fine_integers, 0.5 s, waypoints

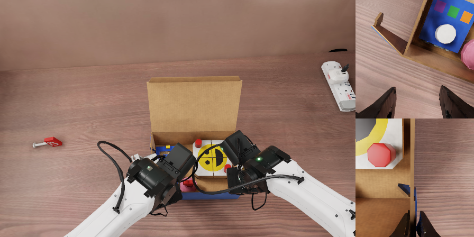R 241 -122 87, 15 -2 -99, -4 -100 1, 5. L 207 109 132, 16 7 -98, 34 -94 -1, 42. Camera 10 55 898, 49 -1 -87, -4 -100 -1
24146,-12163,8724,31148,-530,2362,513,20687,10903,13163,-30423,-5282,-2640,4197

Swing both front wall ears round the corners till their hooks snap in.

24147,-12163,8724,31148,-531,2362,0,22799,13227,13335,-27598,-12806,-2480,6438
